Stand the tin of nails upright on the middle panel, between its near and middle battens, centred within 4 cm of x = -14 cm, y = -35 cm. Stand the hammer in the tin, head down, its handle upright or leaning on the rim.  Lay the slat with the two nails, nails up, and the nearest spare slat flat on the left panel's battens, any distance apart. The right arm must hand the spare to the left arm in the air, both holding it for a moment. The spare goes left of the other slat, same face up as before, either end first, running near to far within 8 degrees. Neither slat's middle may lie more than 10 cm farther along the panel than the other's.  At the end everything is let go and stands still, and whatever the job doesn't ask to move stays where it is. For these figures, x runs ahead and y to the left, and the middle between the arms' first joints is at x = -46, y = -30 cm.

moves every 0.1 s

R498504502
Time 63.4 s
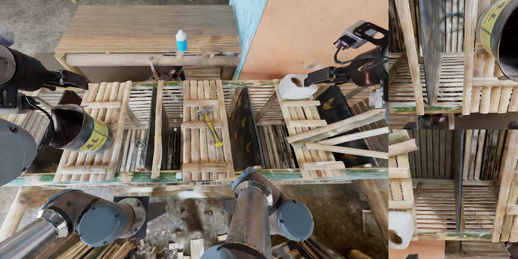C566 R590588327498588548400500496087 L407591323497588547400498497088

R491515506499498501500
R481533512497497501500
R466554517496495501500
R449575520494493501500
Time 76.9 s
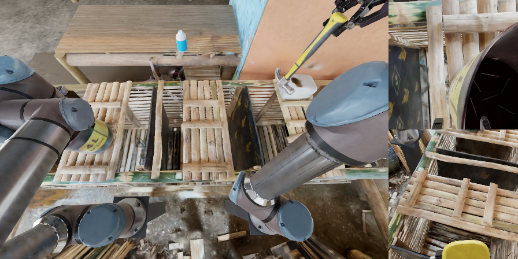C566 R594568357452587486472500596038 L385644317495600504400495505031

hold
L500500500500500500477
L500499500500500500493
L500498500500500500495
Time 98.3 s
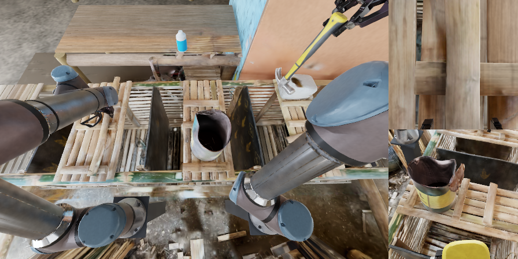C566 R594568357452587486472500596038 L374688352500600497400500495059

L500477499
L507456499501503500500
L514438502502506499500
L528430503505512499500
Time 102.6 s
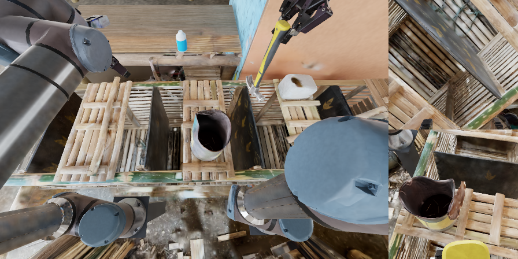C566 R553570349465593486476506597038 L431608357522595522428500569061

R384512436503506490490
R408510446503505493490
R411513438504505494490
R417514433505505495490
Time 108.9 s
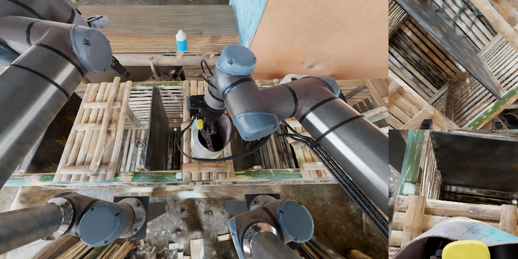C566 R506634310483599498487500599038 L431608357522595522428500569061

R500503500500501499537
R500502500500500500537
R505490500500500500535
R509478500500500500520
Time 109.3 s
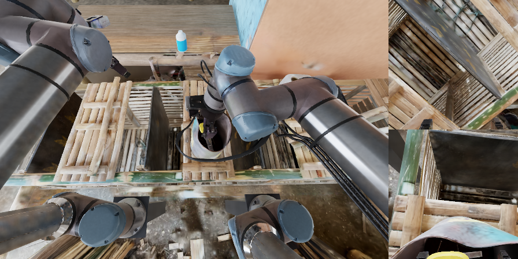C566 R506634310484599498488500599072 L431608357522595522428500569061

R519458500
R528441501
R542436501
R554435500
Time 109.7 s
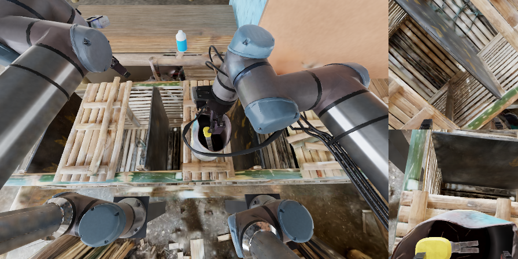C566 R512622311484599498488500599074 L431608357522595522428500569061

R564438500
R570441500
R555456499
R547463499
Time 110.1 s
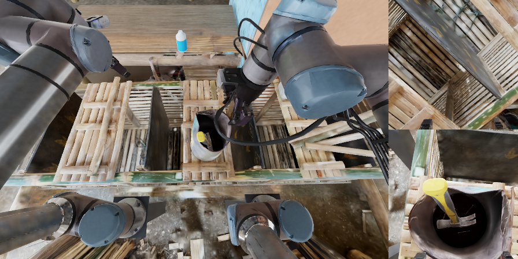C566 R527609311484599498488500599074 L431608357522595522428500569061

R540469499
R529478499
R520485499
R512491499
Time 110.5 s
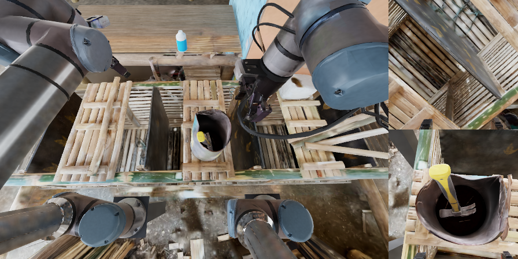C566 R535603311484599498488500599074 L431608357522595522428500569061

R506495499
R503497500
R501498500
hold
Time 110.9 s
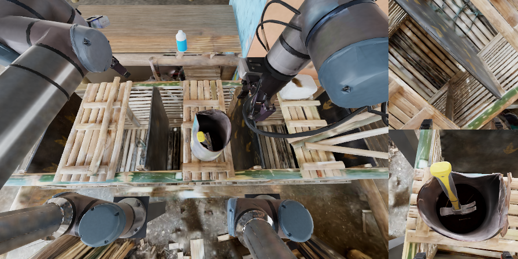C566 R536602311484599498488500599074 L431608357522595522428500569061

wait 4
R502502504
R512503515
R527507532498501500500
R548511551498502500500
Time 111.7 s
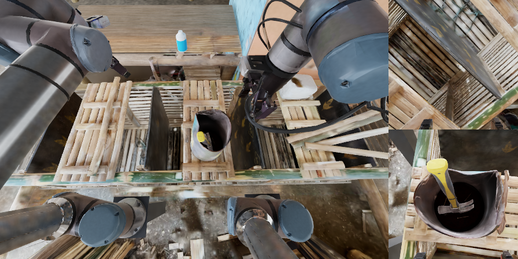C566 R539603314484599498488500599074 L431608357522595522428500569061

R573517570497503500500
R600524583497504501500
R586521567497504501500
R609528570497504502500
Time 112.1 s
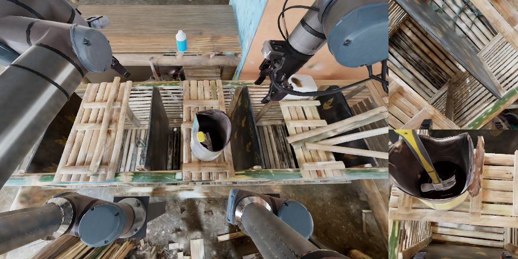C566 R555606330483599496490502599074 L431608357522595522428500569061

R634536569497505502500
R613531554498504502500
R642541551498505503500
R609532534498504502500
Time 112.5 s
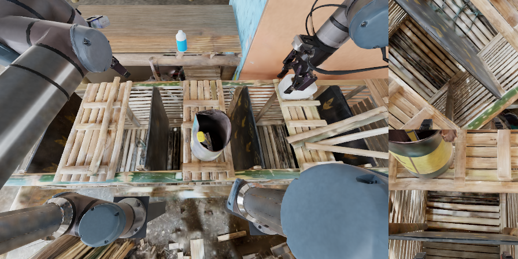C566 R586615347481598495494504600074 L431608357522595522428500569061

R641545529498504504500
R609535518498503503500
R645550510499504505500
R613540503499503504500
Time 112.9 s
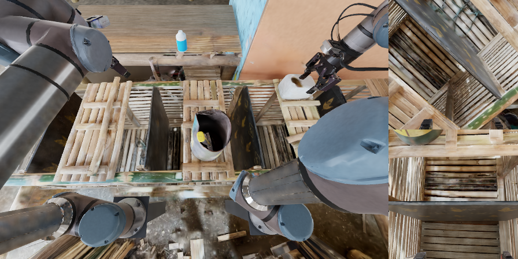C566 R616624353478597494497506600074 L431608357522595522428500569061

R647555490500505505500
R613543488500504504500
R644559471500505505500
R610546474500503504500
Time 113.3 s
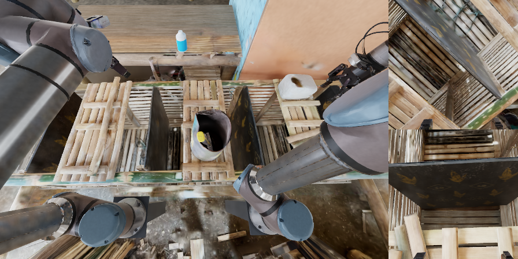C566 R646636351474596494501506600074 L431608357522595522428500569061

R636561454501504505500
R603548461501503504500
R624562441502504505500
R594549452502503504500
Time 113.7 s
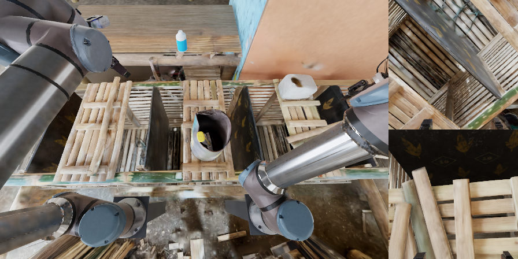C566 R675649342470595496503505600074 L431608357522595522428500569061

R609561432503504505500
R581547446502503504500
R592557428503504505500
R593563417503504505500
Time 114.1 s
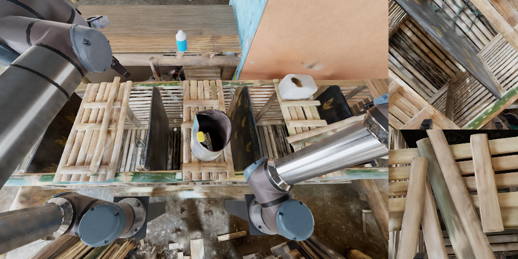C566 R698662328467594499506503600074 L431608357522595522428500569061

R573551431503503504500
R569552427503503504500
R557546434503503503500
R545538445502503503500
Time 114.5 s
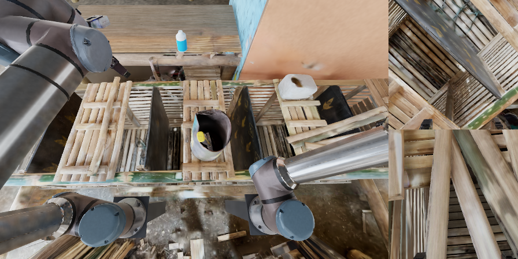C566 R715674311464593502509501600074 L431608357522595522428500569061

R531527460502502502500
R519517475
R510510486
R505505492
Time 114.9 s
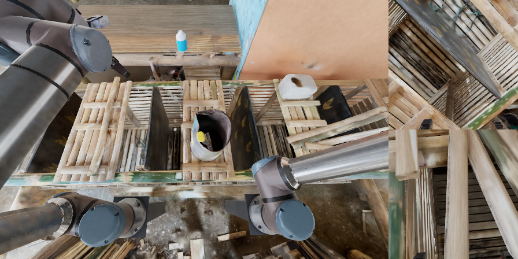C566 R721679304463593504510500599074 L431608357522595522428500569061

R502503496
R501502497
R501501498
hold
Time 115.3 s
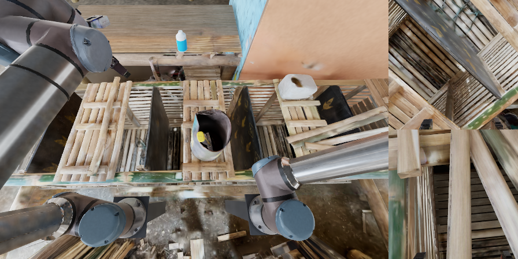C566 R721680303462593504510500599074 L431608357522595522428500569061

hold
hold
hold
hold
R499506501499500500481
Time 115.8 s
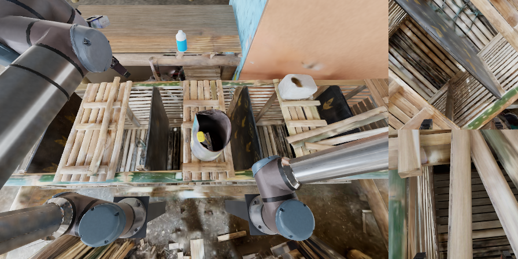C566 R721680303462593504510500599074 L431608357522595522428500569061

R499512501499500500481
R500516500500500500481
R499520500
R499522500500501500490
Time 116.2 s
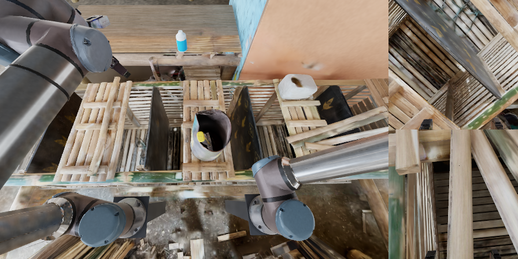C566 R722683303462593504510500599055 L431608357522595522428500569061

R499522500
R499523500
R499524499
R499523499
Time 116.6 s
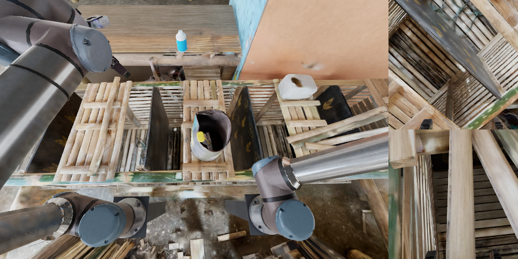C566 R721688303462593504511500599055 L431608357522595522428500569061

R500521499
R500518499
R500514499
R499511500
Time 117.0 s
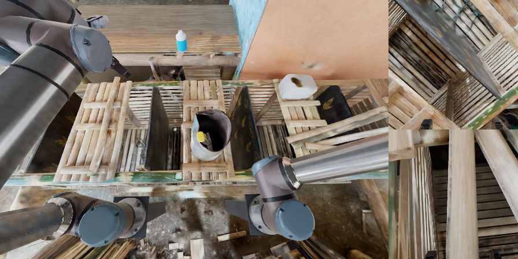C566 R721693303463593504511500599055 L431608357522595522428500569061

R499507500500500500460
R499505500500500500460
R499503500500500500460
R499502500
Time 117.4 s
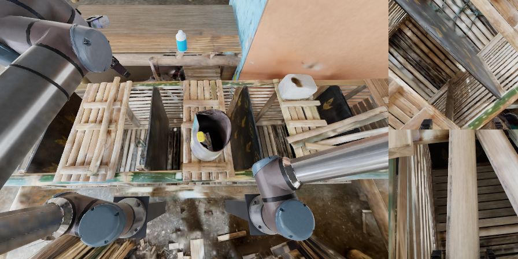C566 R721694303463593504511500599040 L431608357522595522428500569061

R499501500500500500460
R500500500500500500466
R500499500500500500466
R500499500500500500466
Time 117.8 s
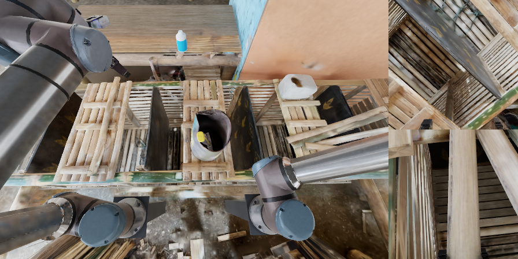C566 R721694303463593504511500599034 L431608357522595522428500569061

R500486500
R500473500
R493453503
R488435507
R472430515
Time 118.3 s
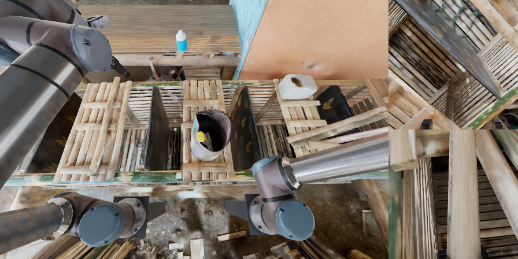C566 R721687303462592504511500599034 L431608357522595522428500569061

R458430523
R447433528
R455451523
R451453525
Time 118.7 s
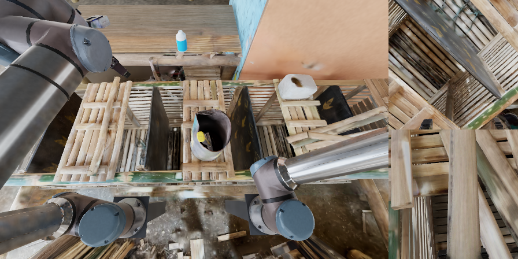C566 R710670309462593504511500599034 L431608357522595522428500569061

R448454526
R442450529
R437446532
R435444533
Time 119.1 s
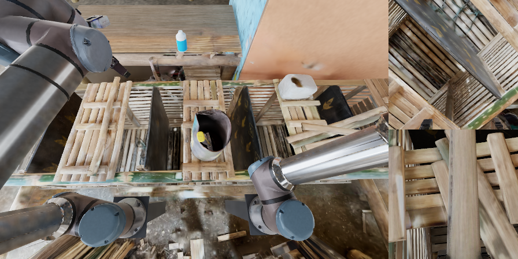C566 R696659315462593504511500599034 L431608357522595522428500569061

R449456525
R449456525
R447455526
R450457525
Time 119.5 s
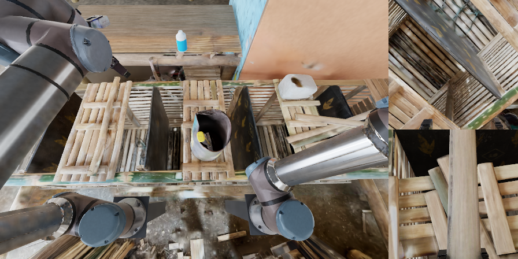C566 R684648321462593504511500599034 L431608357522595522428500569061

R452460524
R465470517
R477480511
R487488506
